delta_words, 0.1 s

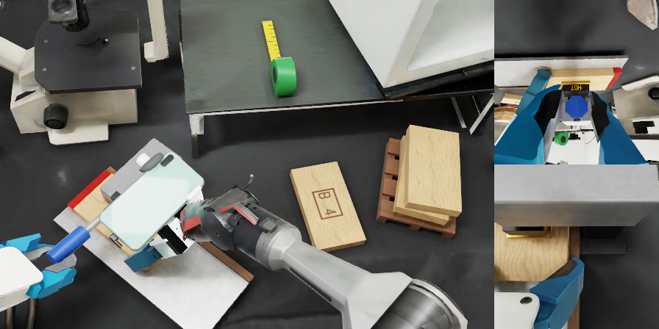R -108 878 372, -42 85 33, 62 0 79, 98. L -240 802 311, 39 75 54, -79 -3 61, 25. Camera 918, 5 85 52, 100 -6 0

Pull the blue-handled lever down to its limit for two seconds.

R tipaway 0 close 23 L left 11 down 34 near 12 tipnear 4 tipleft 2 close 14
